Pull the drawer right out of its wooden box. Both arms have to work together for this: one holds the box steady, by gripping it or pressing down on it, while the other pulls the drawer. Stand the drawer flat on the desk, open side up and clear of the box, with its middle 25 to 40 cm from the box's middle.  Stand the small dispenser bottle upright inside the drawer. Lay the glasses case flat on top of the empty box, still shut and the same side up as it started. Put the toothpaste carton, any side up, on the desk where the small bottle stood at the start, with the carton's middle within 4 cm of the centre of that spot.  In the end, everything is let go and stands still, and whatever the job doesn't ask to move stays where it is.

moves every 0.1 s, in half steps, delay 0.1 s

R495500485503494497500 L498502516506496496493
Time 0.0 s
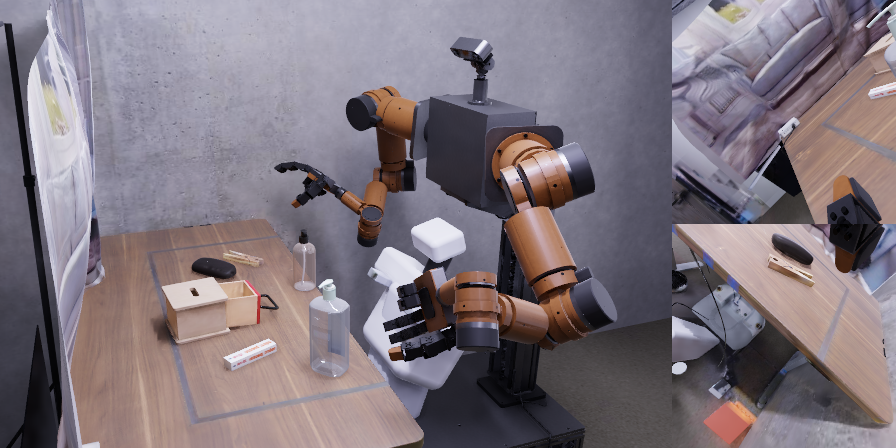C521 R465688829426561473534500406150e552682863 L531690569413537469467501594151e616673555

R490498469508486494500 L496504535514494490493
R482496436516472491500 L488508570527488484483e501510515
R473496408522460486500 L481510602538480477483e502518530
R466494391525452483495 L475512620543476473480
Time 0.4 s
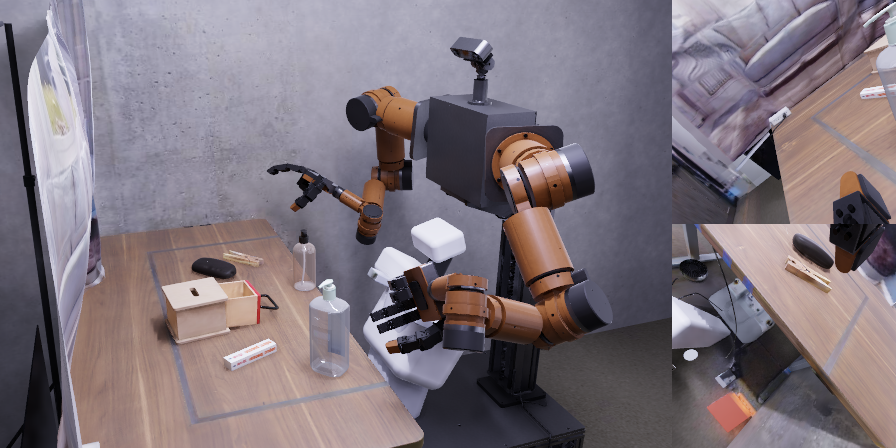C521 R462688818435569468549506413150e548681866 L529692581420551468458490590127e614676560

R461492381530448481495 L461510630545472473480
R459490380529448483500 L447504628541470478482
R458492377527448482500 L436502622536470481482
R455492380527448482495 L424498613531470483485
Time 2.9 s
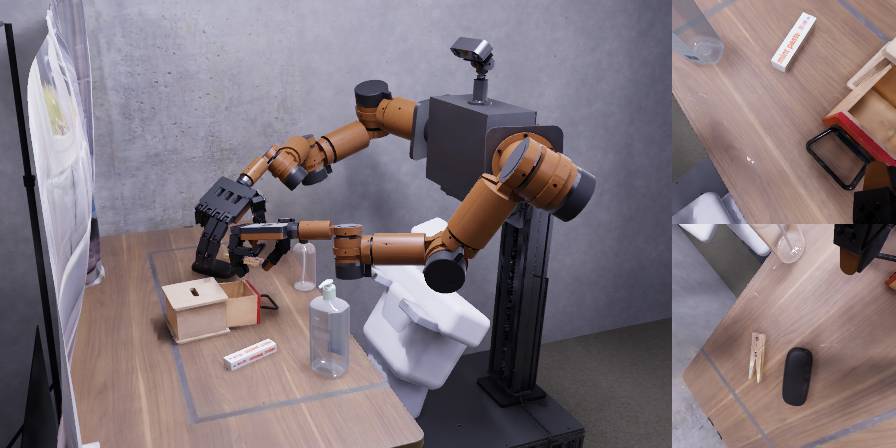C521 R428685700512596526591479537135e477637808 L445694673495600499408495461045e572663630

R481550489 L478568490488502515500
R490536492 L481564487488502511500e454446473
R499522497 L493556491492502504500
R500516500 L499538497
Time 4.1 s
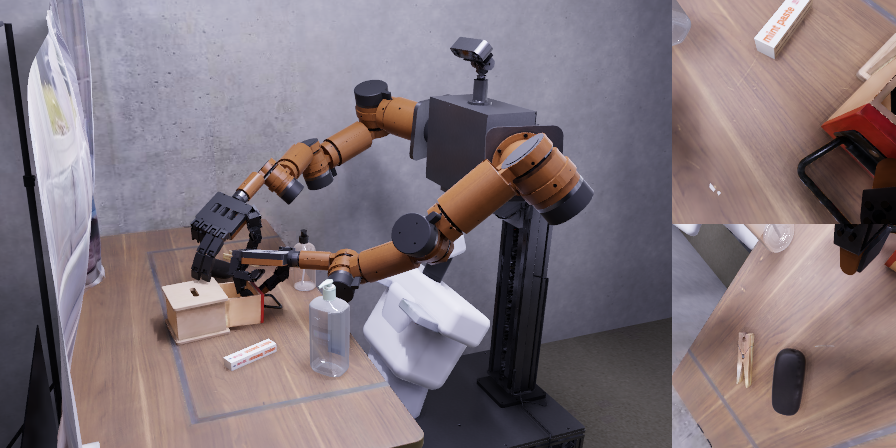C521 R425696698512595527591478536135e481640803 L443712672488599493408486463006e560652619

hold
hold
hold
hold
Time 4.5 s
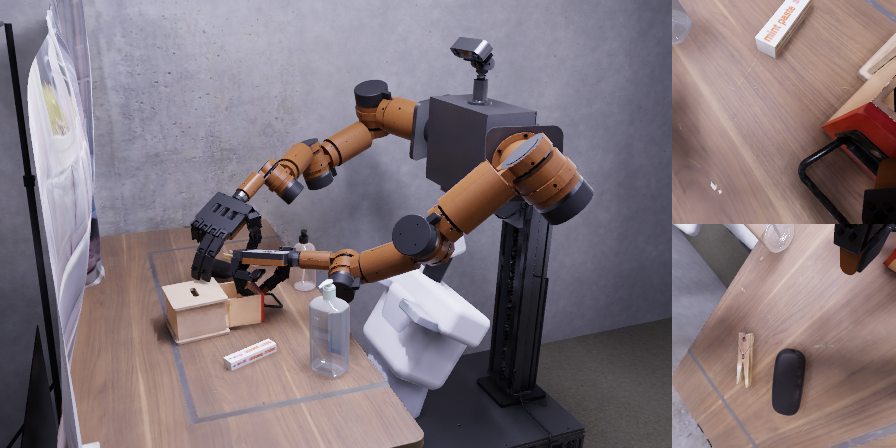C521 R425696698512595527591478536135e481640803 L443713672488599493408486463005e561654618

hold
L513498507503500497500
L525494513505500493500
L530496512505500493500
L531500513504500495500
L518502508
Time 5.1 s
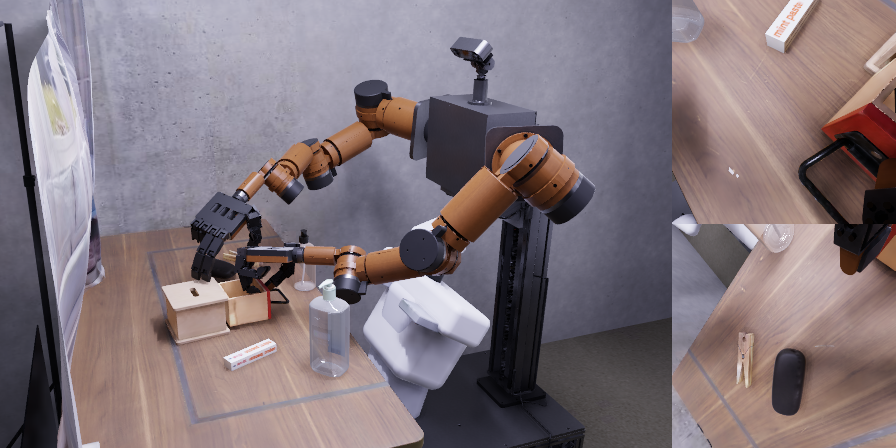C521 R425696698512595527591478536135e481640803 L448711674491599495408490463005e565659616

L506504502
hold
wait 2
R505488504 L513494492499500504500
R507476509 L529490483498498506500
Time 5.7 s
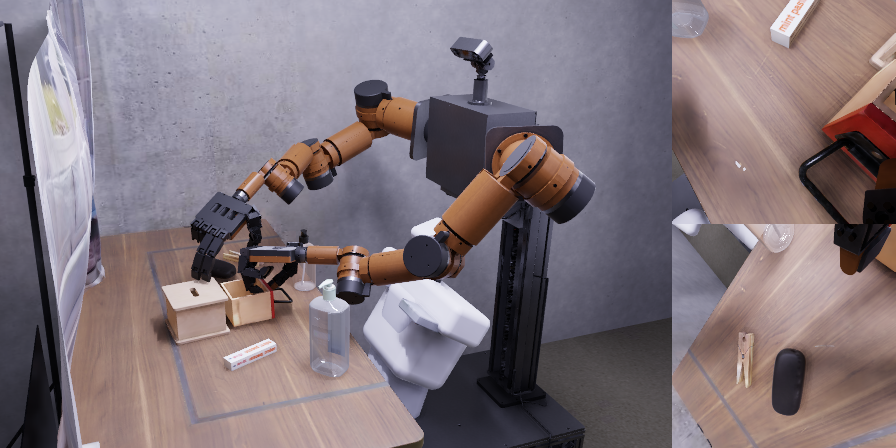C521 R425695698512595527591478536135e481640804 L450711675491600495408490463005e569663615

R506472513 L566486464498504512500
R506472513 L597486447495512520500
R492490529495496507495 L614500434494534517500
R479508548494492511495 L623510427491554514500
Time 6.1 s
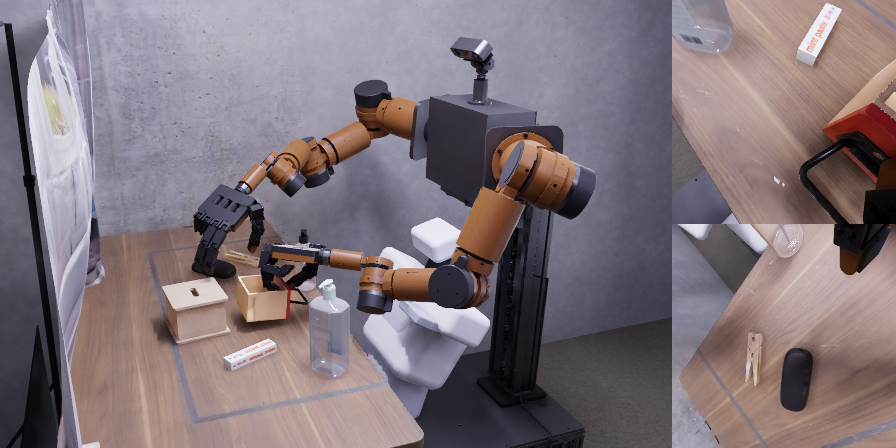C521 R426690702511596527591479537132e478640810 L466707667480598495407479471005e581671598

R463526580493490514490 L592508418487548493500
R452530600491486520490 L564504421486538474500
R447538615492486516489 L530504449490520482500
R446538619493486514490 L505514472492508493500
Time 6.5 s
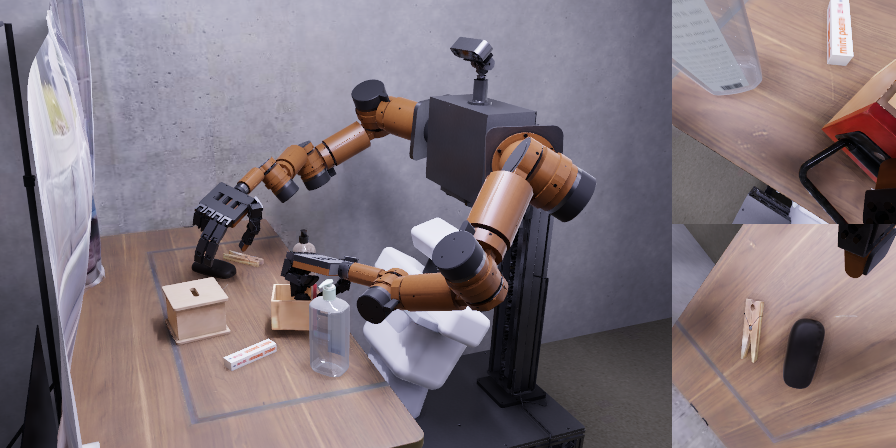C521 R419695719496598520588494547114e476648831 L485708652487599496401487504005e578652560

R446538619493484514494 L503524492
R446536617493484513495 L497524497
R450534606494488511500 L500514500
R456530595495488509500e515516535 Le486484504
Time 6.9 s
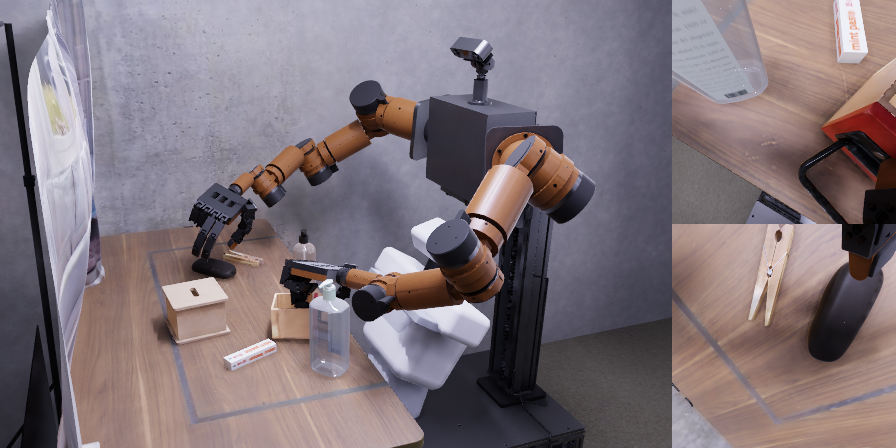C521 R408702743483598513581506558103e477651851 L485713650489599495401489507005e575647559

R471520564498492506500e514516515 Le484482503
R480514538499498504500 L504502501
R492506516
R498502506
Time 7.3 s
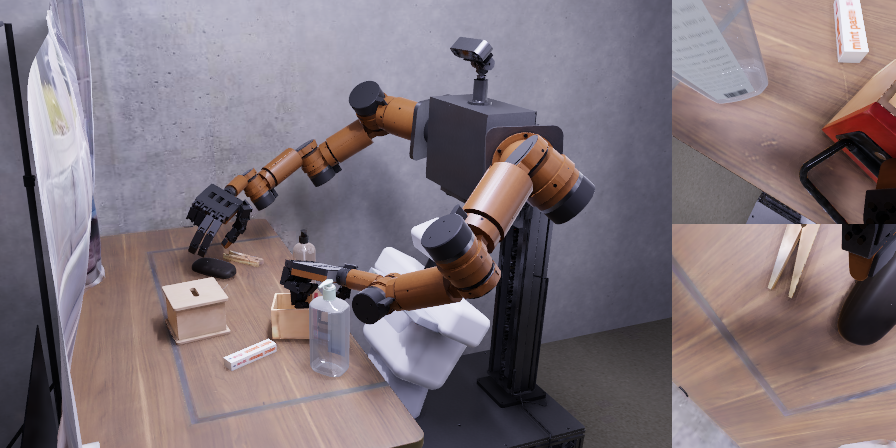C521 R402706755479597509577511562103e479653855 L486713650489599495401489507005e573645559

hold
hold
hold
hold
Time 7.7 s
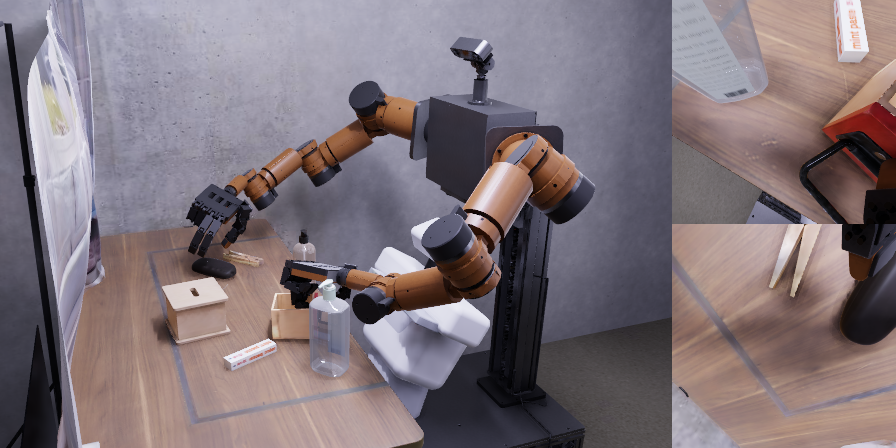C521 R402706755479597509578511562103e479653855 L486713650489599495401489507005e573645559

L500498500500500500524
L500498500500500500524
L499492502500500500520
L499486502500500500513
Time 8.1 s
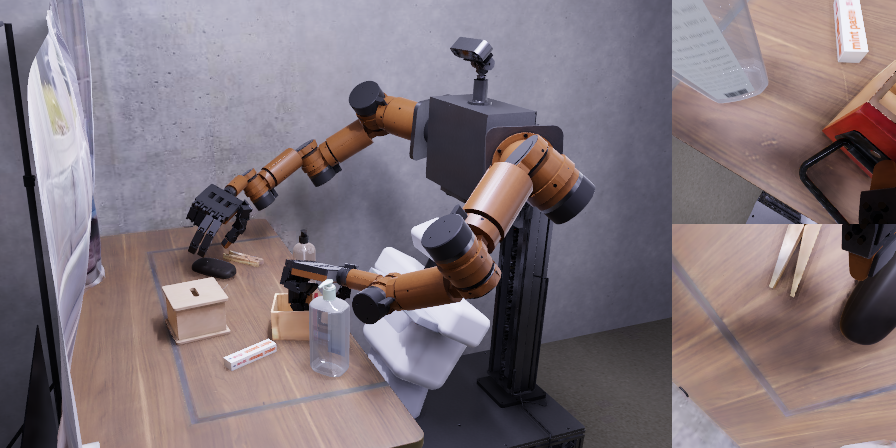C521 R402706755479597509578511562103e479653855 L486713650489599495401489507034e573645559

L501474503
L504464506e499486491
L507452509e504488489
L509442512
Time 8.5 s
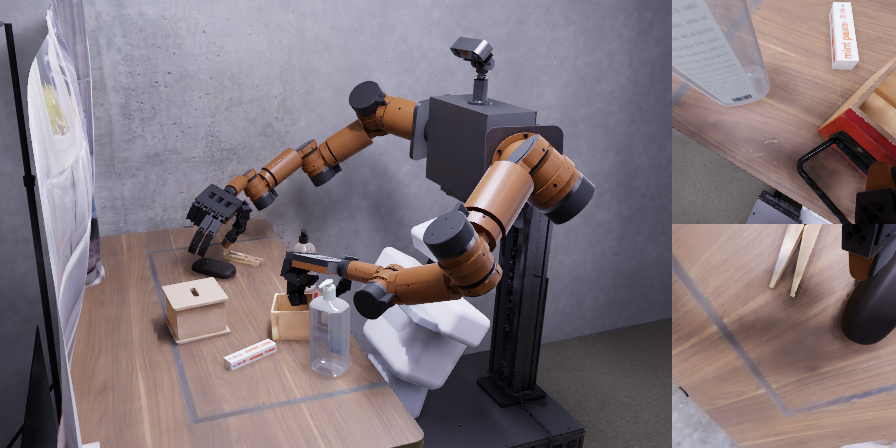C521 R402706755479597509578511562103e479653855 L486706651489599494401489507043e573644558

L506450532505496504509
L503458552508496507509
L502458585511494506520
L494450614511492510518
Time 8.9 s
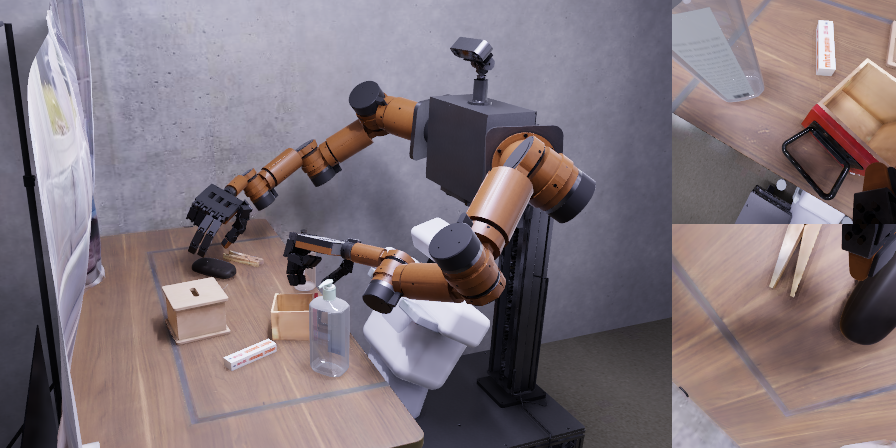C521 R402706755479597509578511562103e479653855 L486695659484599496401484504058e575650561

L493448629517496500524
L485442628515500495518
L485444633508500490515e449498616
L491450635501500485510e446480625
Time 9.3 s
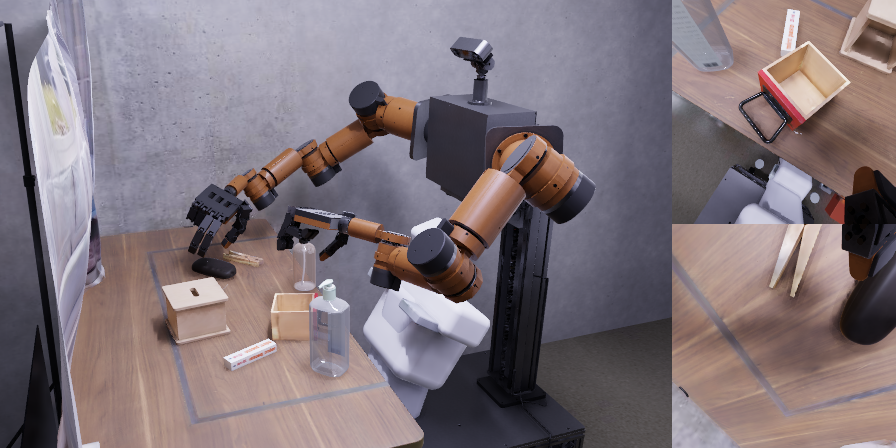C521 R402706755479597509578511562103e479653855 L483684686484599503401484498093e568656583

L499458629499502485507
L501466617496500488500
L501474583496500492500
L503486552498500495500
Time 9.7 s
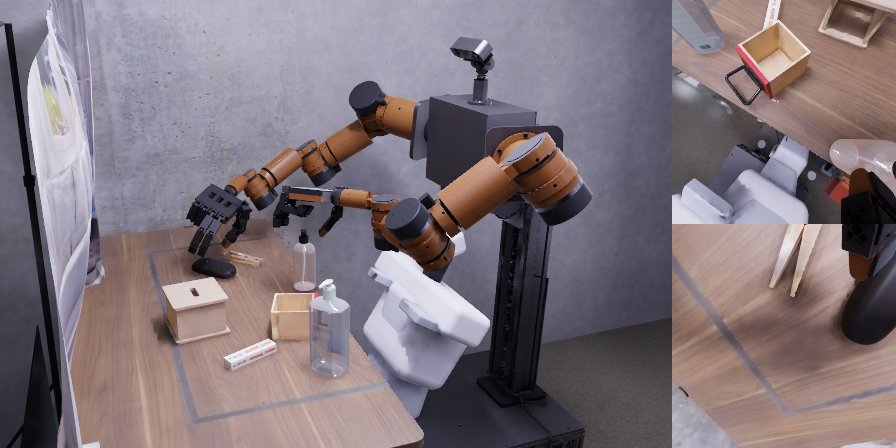C521 R402706755479597509578511562103e479653855 L482677711495600501400495498104e558650607

L502494524e504502531
L502496507e507510509
hold
hold
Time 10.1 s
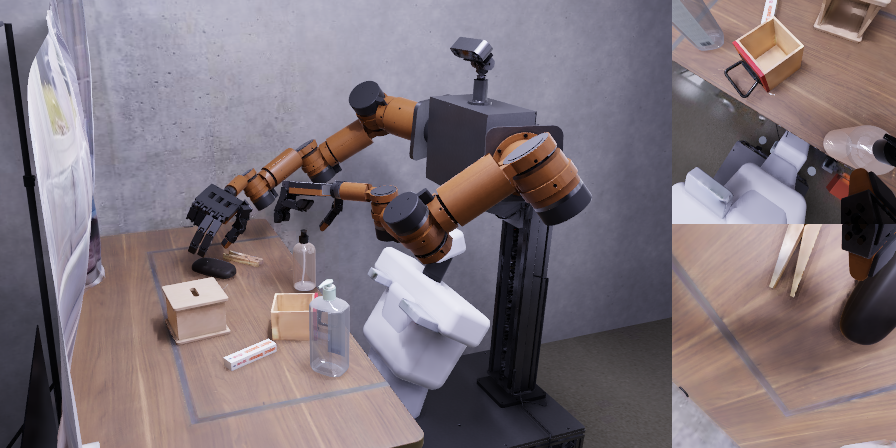C521 R402706755479597509578511562103e479653855 L482675716496600500400496498104e558649613

hold
R500518500 L502518501
R501534498 L502534501
R501556498 L503570499
R501572498 L500600500
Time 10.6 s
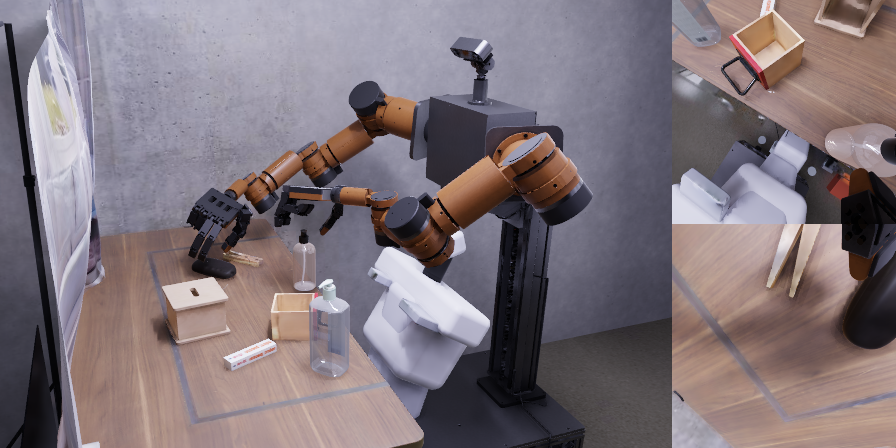C521 R402711755478597509577511562103e480655852 L482681716496600500400496498104e560652614

R501556496 L500592500
R499536496 L499574502
R500520487502498501478 L494552504e529526521
R503510480502498501478 L492534506e518514521
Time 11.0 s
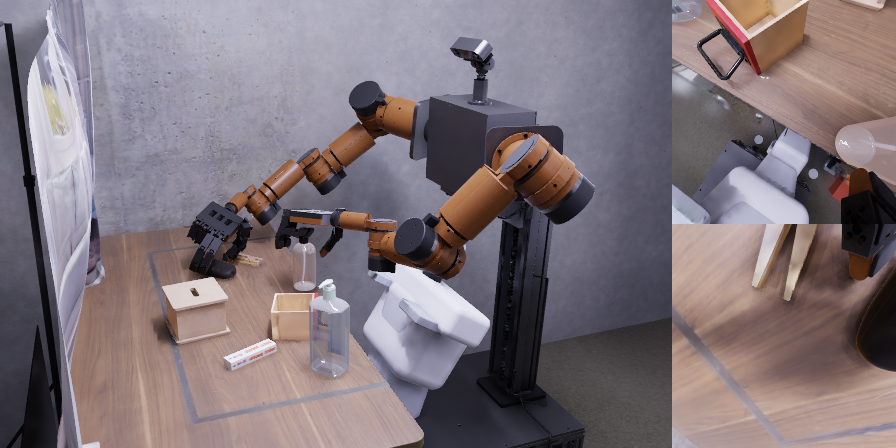C521 R402722755479597510577511562092e482659843 L482699717496600500400496498104e568661617

R502508488 L493514508500500500485
R501508496e507510486 L494502506498502499485
R501504498500500500474e507510487 L497500503500500500468
R498498493498502499474 L497498501500500500468
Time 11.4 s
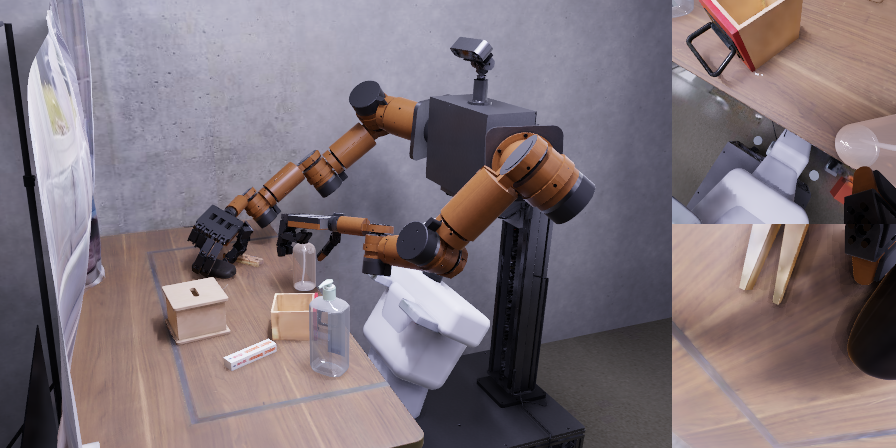C521 R402724753478597510577511563073e483660839 L481702718496600500400496499075e569661620

R499498496498502499493
hold
R500492500 L500490500
R498480499 L500480500
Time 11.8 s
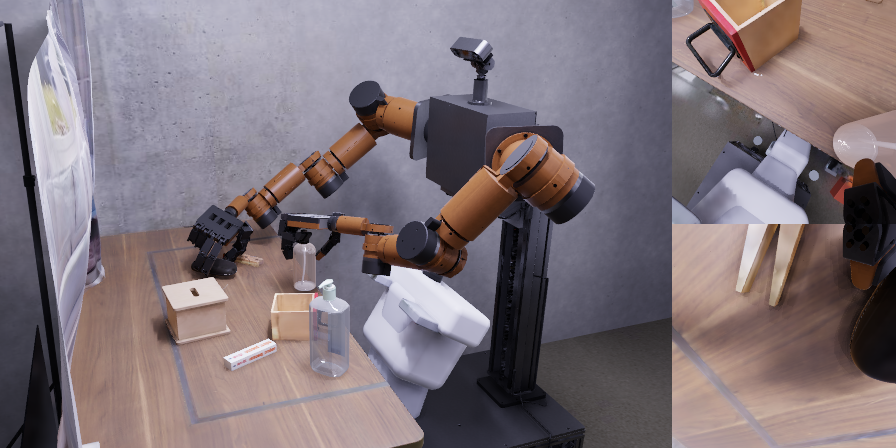C521 R402723752478597510577511562057e483661839 L481701718497600499400497499058e569661621

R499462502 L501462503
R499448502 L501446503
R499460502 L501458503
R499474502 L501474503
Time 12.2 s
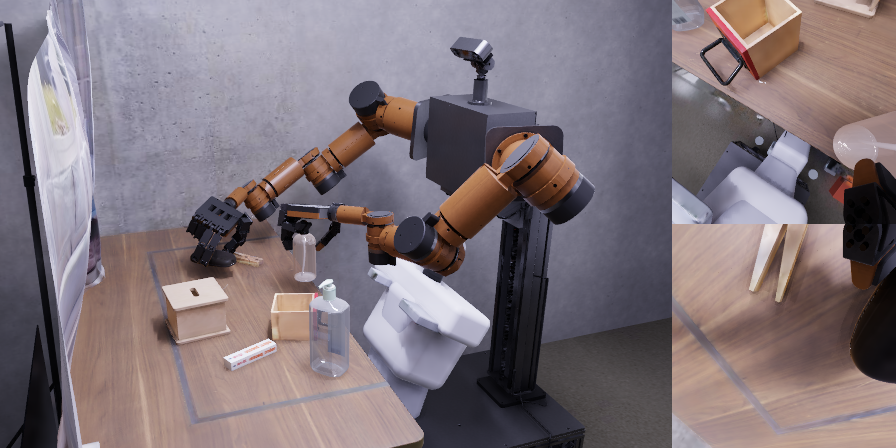C521 R402715752479597509577511562055e482659846 L481693718497600499400497499057e567659620

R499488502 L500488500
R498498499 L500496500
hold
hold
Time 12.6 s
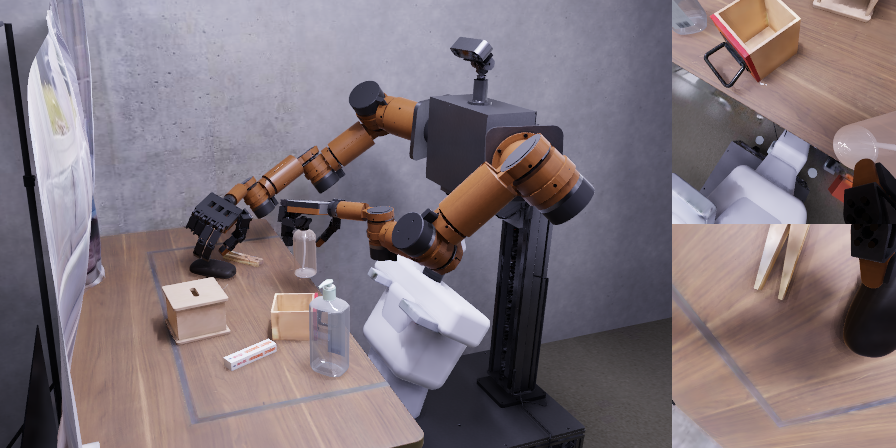C521 R402713752478597510577511562054e481658848 L481691718497600500400497499057e566658619

hold
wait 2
R500494500500500500540 L499496485
R500488500500500500540 L499490472501498503500
R499488502500502500520 L495478441501496503500
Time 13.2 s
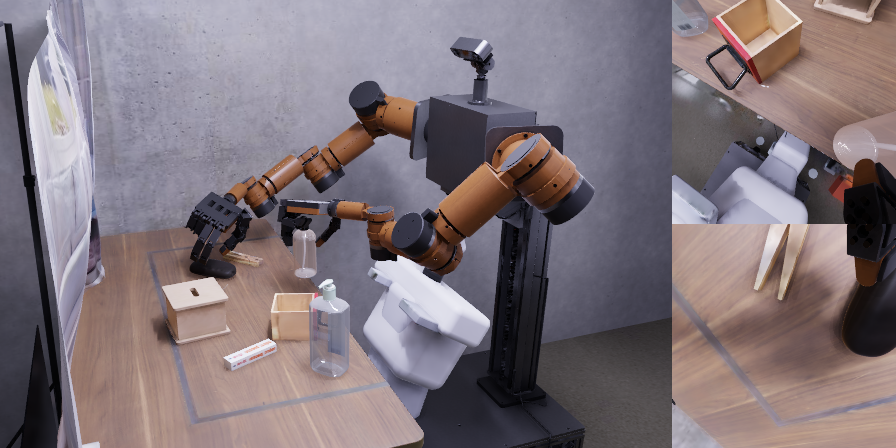C521 R402712752479597509577511562088e481658848 L481690716496600500400496498057e565658616

R499488504500502500508 L495470411501494503500
R498508512500506500500 L493460394505492504500
R496528518500512500500 L490456384505492504500e506498398
R501540509501508498500 L487456379504490501500e507488403
